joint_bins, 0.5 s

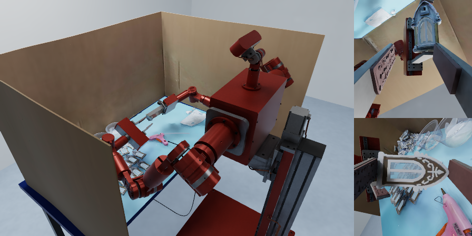R joints 135 -94 -84 -51 65 74 -26, 550 -44 142, 34 90 -27, 49 -42 -77, 79. L joints -121 -91 114 -66 -93 62 -66, 515 19 153, 12 -99 -7, 85 7 52, 44. Camera -256 804 924, 49 -67 -56, -81 -59 0

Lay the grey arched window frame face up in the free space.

140 134 104 120 99 119 147 184 106 140 152 126 151 142 121 115
